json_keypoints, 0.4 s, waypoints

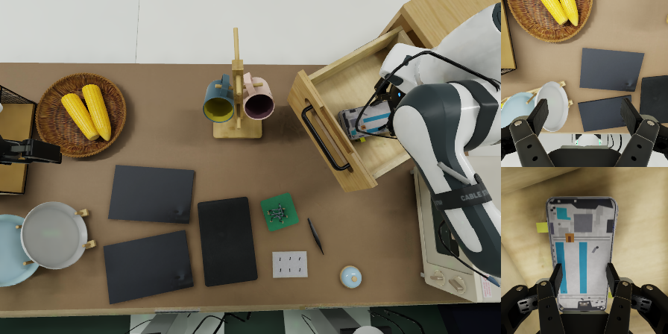R 691 -312 246, 1 0 -100, 97 22 1, 60. L 571 412 355, 3 0 -100, 0 -100 0, 88. Camera 468 28 873, 16 -4 -99, -2 -100 3
{"right": {"points": [689.3, -312.4, 365.8, 651.6, -320.9, 245.3, 729.9, -302.9, 246.3]}, "left": {"points": [567.3, 412.0, 475.3, 571.2, 358.6, 355.2, 571.2, 466.2, 355.6]}}

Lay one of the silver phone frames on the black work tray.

{"right": {"points": [689.2, -309.5, 366.7, 636.2, -322.1, 247.0, 741.1, -298.0, 246.4]}}
